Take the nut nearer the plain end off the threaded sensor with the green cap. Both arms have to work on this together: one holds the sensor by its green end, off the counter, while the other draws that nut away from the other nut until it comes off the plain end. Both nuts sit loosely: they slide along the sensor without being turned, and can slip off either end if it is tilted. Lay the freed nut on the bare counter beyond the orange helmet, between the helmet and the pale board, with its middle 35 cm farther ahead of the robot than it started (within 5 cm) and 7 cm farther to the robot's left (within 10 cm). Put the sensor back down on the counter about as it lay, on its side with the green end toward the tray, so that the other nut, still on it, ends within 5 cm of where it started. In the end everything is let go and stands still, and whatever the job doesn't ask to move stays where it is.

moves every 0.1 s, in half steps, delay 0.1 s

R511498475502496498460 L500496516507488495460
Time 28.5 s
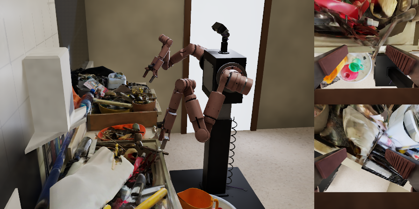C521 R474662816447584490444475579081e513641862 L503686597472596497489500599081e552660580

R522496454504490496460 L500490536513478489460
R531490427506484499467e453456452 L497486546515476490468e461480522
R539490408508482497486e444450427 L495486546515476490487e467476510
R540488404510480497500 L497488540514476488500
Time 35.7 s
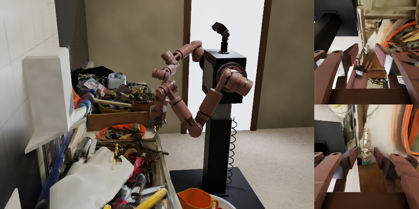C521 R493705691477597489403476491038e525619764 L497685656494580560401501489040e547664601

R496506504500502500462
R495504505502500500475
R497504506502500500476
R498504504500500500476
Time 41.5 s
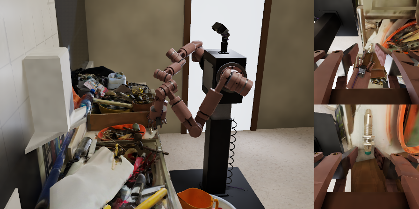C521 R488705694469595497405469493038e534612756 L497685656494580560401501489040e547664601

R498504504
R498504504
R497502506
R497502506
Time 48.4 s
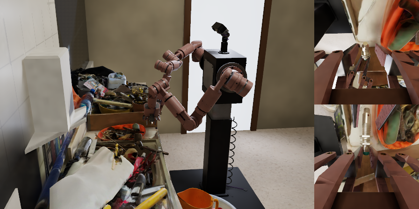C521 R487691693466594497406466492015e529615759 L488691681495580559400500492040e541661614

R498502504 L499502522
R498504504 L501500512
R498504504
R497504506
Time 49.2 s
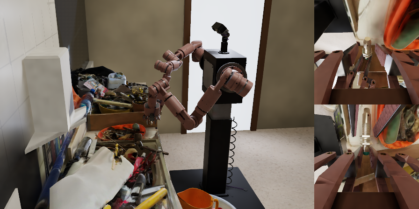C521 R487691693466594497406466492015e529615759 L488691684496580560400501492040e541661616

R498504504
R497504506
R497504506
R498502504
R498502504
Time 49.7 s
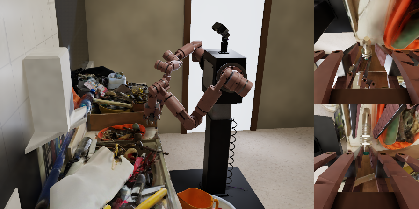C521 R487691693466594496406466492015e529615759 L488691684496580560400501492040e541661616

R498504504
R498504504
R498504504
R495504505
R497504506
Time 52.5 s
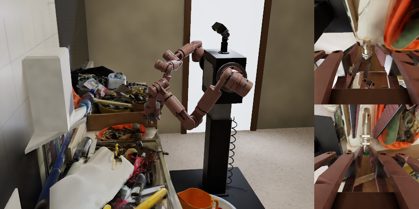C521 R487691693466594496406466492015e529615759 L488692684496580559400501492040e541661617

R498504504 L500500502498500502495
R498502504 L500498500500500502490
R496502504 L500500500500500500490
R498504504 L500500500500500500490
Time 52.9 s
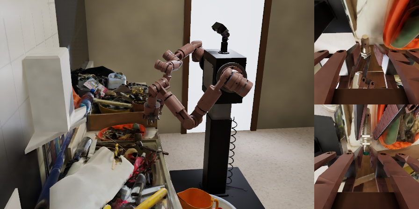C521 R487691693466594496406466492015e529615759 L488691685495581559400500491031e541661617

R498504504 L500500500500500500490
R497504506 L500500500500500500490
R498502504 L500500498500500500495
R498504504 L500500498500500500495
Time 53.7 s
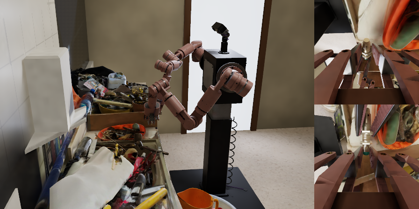C521 R487691693466594496406466492015e529615759 L488691682495580559400500492025e541661615

R498504504 L502500466
R498504504 L502500468
R498504504 L502500468
R495504505 L502500468
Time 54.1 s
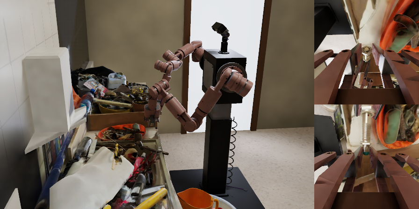C521 R487691693466594497406466493015e529615759 L489691675495581559400500492025e542662611

R497502506 L500500480
R498502504 L501502494
R498504504
R498504504
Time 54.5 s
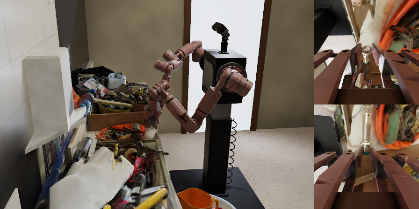C521 R487691693466594496406466492015e529615759 L489691672495581559400500492025e543662609

R498504504
R497504506
R498504504
R498504504
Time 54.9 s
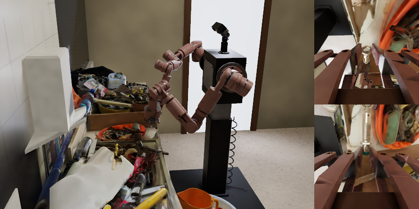C521 R487691693466594496406466492015e529615759 L489691672495581559400500492025e543662609

R498504504
R498502504
R498502504
R495504505
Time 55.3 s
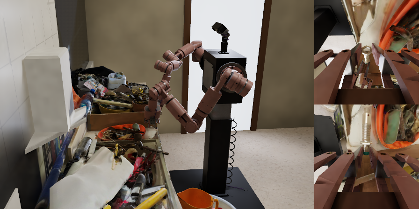C521 R487691693466594497406466492015e529615759 L489691672495581559400500492025e543662609

R497504506
R498504504
R498504504
R498502504
R498502504
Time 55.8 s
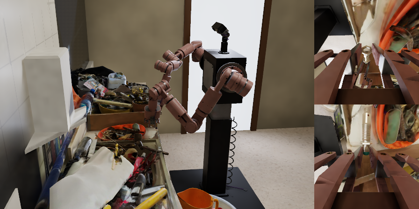C521 R487691693466594497406466492015e529615759 L489691672495581559400500492025e543662609

R497504506
R498504504
R496504504
R498504504
R498502504
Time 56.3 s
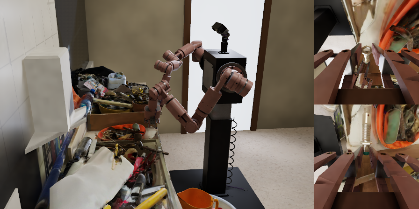C521 R487691693466594497406466492015e529615759 L489691672495581559400500492025e542662609

R498502504
R497526506 L480490496493510509500
R497548506502500496490 L461480489486518518500
R503550506503500494490 L453478488481520522500
R505544505 L451478488481522524500
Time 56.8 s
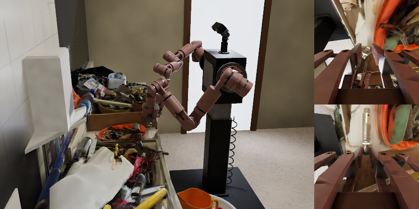C521 R486697693467594497406467492015e530615758 L484689670493584554400491501025e538658608

R503540506 L451480490481522524500
R503532506502500498490e513496491 L453482490481520522500
R501522506e513492489 L451484492481522522500
R499514510 L451486492481522524500
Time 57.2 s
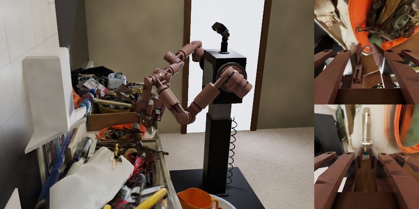C521 R488704693469595497405469492015e532616757 L474685668486589543405475520025e531650608

R498514504 L453488492481520524500
R498514504 L454490495481520522500
R499510506 L454492497481522522500
R500504504 L452494496481522524500
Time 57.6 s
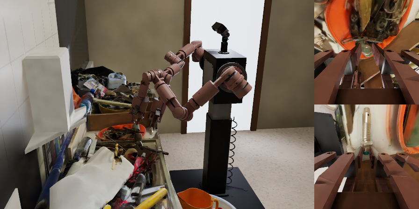C521 R488706694469595497405469492015e533615757 L464683667476591534416463540025e527643608

R500504504502500500517 L456496499481522524500
R498504504502500500517 L454498499481522524500
R498504504502500500514e500512500 L452500498481522522500
R500504504e498518504 L454500499481520522500
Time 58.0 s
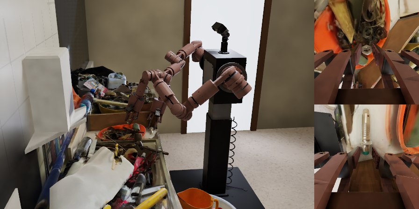C521 R487705693468595498406468492029e534615756 L453683667465590526432456559025e525640608

R502506504 L454500501481520522500
R498504504 L452502500481522522500
R497504506 L452500498481522524500
R499504506 L454502499481522524500
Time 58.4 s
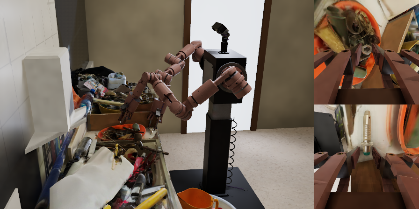C521 R488706693469595497405469492030e534616756 L443682667453586520451455575025e524638608

R504486504 L456502501481522522500
R507468505 L454502501481520522500
R510462503 L452502500481520522500e504508500
R512460503 L452502498481522522500
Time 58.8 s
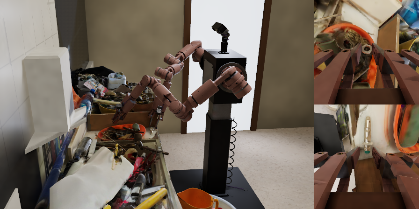C521 R490701693469595497405469491030e532618758 L432682667441579517472460587025e523637608

R514448502 L454504499481522524500
R516440500 L456506499481520524500
R514446498 L454512501482520520500
R510454499 L450514500484520520500
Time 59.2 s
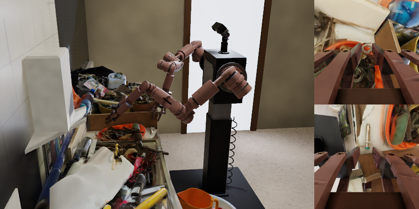C521 R494689693469595498405469491030e531616758 L422683668430570518494470595025e524639607

R504478502 L448518500483520522500
R498496502 L443524501481522522500
R498504504 L446528498482520520500
R498504504 L450524500484518520500
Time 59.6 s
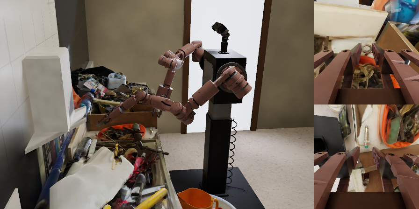C521 R495684693468595498406468491030e531614758 L409687667422560521514484598025e524639607

R498504504 L474516501491510511500
R498504504 L494506501
R496502504
R498502504
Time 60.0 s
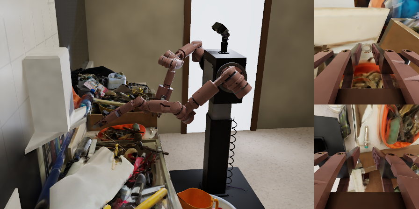C521 R495684693468595498406468491030e531614758 L404690667420555522520491597025e524640610

R498504504
R498504504
R498504504
R498504504
R498502504
R498502504
R496504504
R496504504
R497504506
R498504504
R498504504
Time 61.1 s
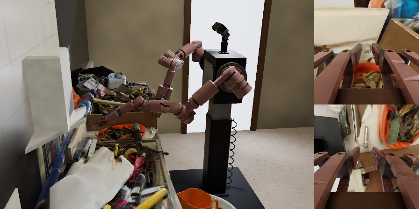C521 R495684692468595498406468491030e531614758 L404690667420555522521491597025e524640610

R498502504
R498504504
R498504504 L490520499
R498502504 L480538500
R498502504 L478544501500500498500
R496504504 L480544502
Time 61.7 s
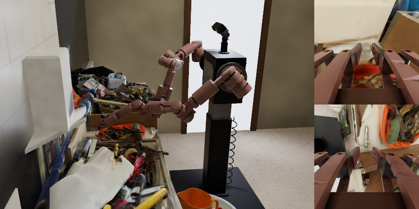C521 R495684693469595498405468491030e531614758 L401695667420556522521491597025e524639614

R498504504 L488534503
R498504504 L494526503
R498504504 L498518502
R497504506 L500514500
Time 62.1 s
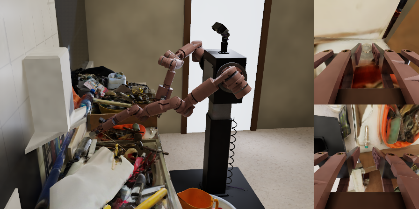C521 R495685693469595498405469491030e531614758 L399702667420556522521491597025e524637623

R498502504 L500508500
R498502504
R498504504
R496504504
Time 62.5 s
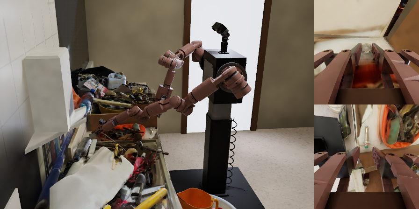C521 R495684692469595498406468491030e531614758 L399704667420556522521491597025e524637625

R496504504
R498504504
R498502504
R498502504
R498504504
R498504504
R498504504
R496504504
R498502504
hold
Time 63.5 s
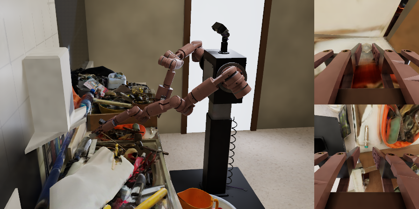C521 R495685693468595498406468491030e531614758 L399704667420556522521491597025e524637625

hold
hold
hold
L500500500498500500514
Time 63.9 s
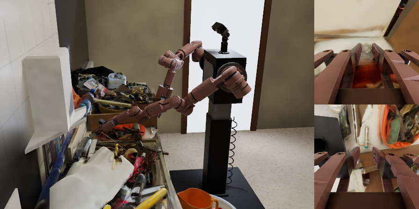C521 R495684693469595498406468491030e531614758 L399704667420556522521491597025e524637625

L500500500498498500512
L500498502500500500509
hold
hold
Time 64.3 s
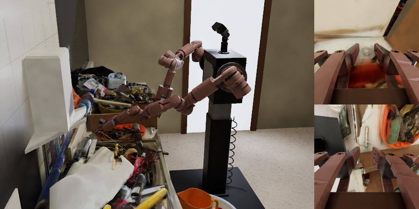C521 R495685693469595498405469491030e531614758 L399704667420556522520491598036e524637625

hold
L504478500
L508456501
L518448502
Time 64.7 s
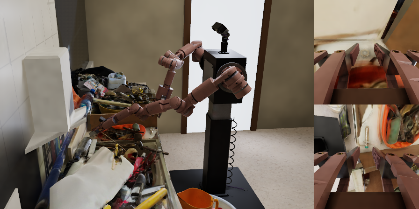C521 R495685693469595498405469491030e531614758 L399699668420556522521491597036e524638622

L523446497
L541440497
L553434494
L549446494
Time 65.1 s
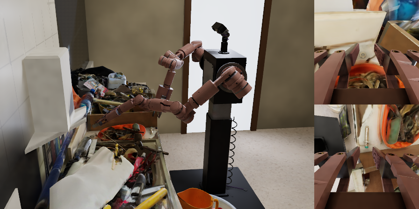C521 R495685693469595498405469491030e531614758 L406686668420556522521491597036e524640609

L539456495
L521478496
L504496498
hold
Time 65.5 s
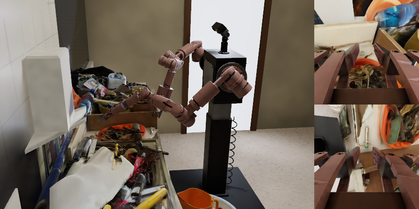C521 R495685693469595498405469491030e531614758 L413679668420556522521491597036e525640602

hold
hold
hold
hold
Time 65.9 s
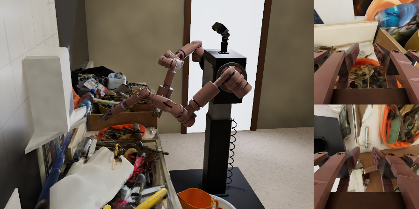C521 R495685693469595498405469491030e531614758 L413679667420556522521491597036e525640602

hold
hold
hold
hold
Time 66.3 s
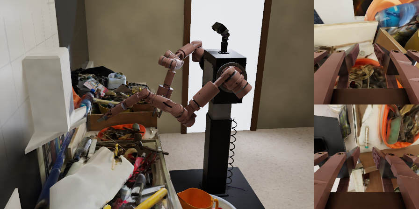C521 R495685693469595498405469491030e531614758 L413679667420556522521491597036e525640602

hold
hold
hold
hold
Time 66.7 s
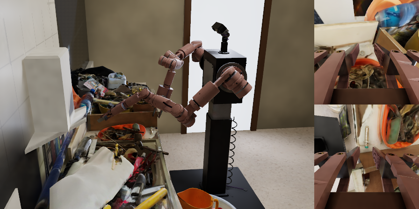C521 R495685693469595498405469491030e531614758 L413679667420556522521491597036e525640602

done
